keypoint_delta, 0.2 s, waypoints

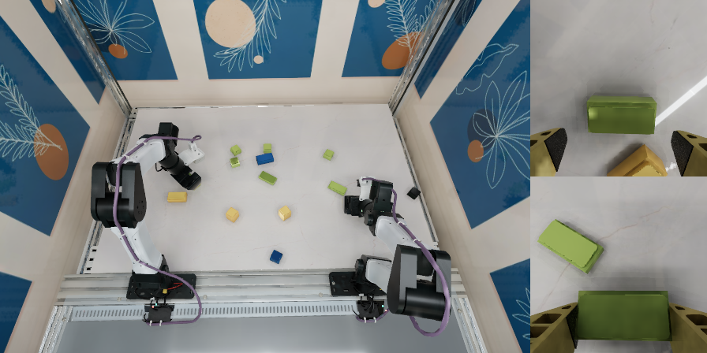R 320 906 447, 0 77 64, 100 0 1, 63. L -281 891 537, 15 98 15, 72 0 -70, 85. Camera 939, 0 86 52, 100 0 0

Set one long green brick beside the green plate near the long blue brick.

R500504501504500499493501500 L502507504504500497497499502
